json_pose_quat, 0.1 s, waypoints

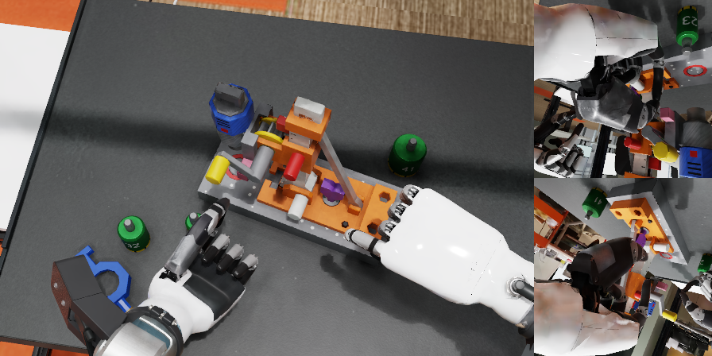R 313 -99 130, 32 56 -76, 14 77 62, 30, tips 11 82 183, 0 127 183, -11 82 116, -28 85 117, -46 87 119. L 351 48 109, 94 -29 15, -17 -2 99, 0, tips 6 -94 178, -4 -112 174, -16 -84 118, -33 -83 117, -51 -87 118. Camera 93 -33 765, 40 6 -91, 14 -99 0
{"right": {"position": [0.313, -0.099, 0.130], "rotation": [0.133, 0.119, 0.932, 0.317], "gripper": 0.030, "thumb": [0.011, 0.082, 0.183], "index": [0.000, 0.127, 0.183], "middle": [-0.011, 0.082, 0.116], "ring": [-0.028, 0.085, 0.117], "little": [-0.046, 0.087, 0.119]}, "left": {"position": [0.351, 0.048, 0.109], "rotation": [0.596, 0.537, 0.368, 0.471], "gripper": 0.000, "thumb": [0.006, -0.094, 0.178], "index": [-0.004, -0.112, 0.174], "middle": [-0.016, -0.084, 0.118], "ring": [-0.033, -0.083, 0.117], "little": [-0.051, -0.087, 0.118]}}

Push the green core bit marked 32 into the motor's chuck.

{"right": {"rotation": [0.132, 0.117, 0.932, 0.315], "gripper": 0.035, "thumb": [0.011, 0.083, 0.183], "index": [0.000, 0.126, 0.183]}, "left": {"position": [0.342, 0.055, 0.114], "rotation": [0.583, 0.568, 0.312, 0.489], "gripper": 0.040, "thumb": [0.006, -0.089, 0.181], "index": [-0.004, -0.118, 0.178]}}
